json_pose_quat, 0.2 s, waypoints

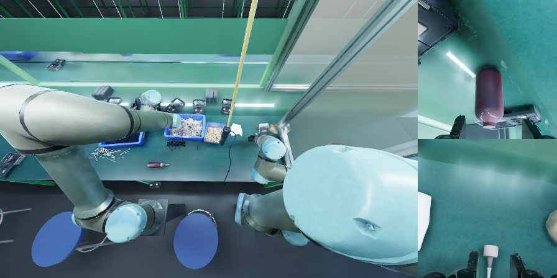R 438 -293 82, 62 -18 -77, 0 -97 23, 31. L 666 518 95, 36 72 -59, -89 45 1, 55. Camera 75 4 756, 45 1 -89, 1 -100 0
{"right": {"position": [0.438, -0.293, 0.082], "rotation": [0.110, 0.939, 0.037, 0.323], "gripper": 0.031}, "left": {"position": [0.666, 0.518, 0.095], "rotation": [0.386, -0.465, 0.760, 0.240], "gripper": 0.055}}

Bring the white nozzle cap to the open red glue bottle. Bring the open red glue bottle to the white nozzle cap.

{"right": {"position": [0.440, -0.293, 0.068], "rotation": [0.092, 0.941, -0.016, 0.326], "gripper": 0.032}, "left": {"position": [0.676, 0.524, 0.083], "rotation": [0.387, -0.479, 0.748, 0.248]}}
